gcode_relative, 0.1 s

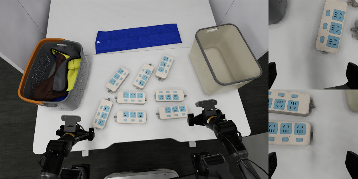R 217 -296 164, 46 2 -89, 4 -100 0, 99. L 201 272 164, 44 -7 -89, -18 -98 -1, 99. Camera 39 21 1004, 37 -2 -93, -9 -100 -2

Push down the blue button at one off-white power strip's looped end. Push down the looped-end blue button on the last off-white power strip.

T1 G91 G1 X0.0 Y0.0 Z0.0 A0.0 B0.0 C0.0 S99.4
T2 G91 G1 X0.0 Y0.0 Z0.0 A0.0 B0.0 C0.0 S99.8
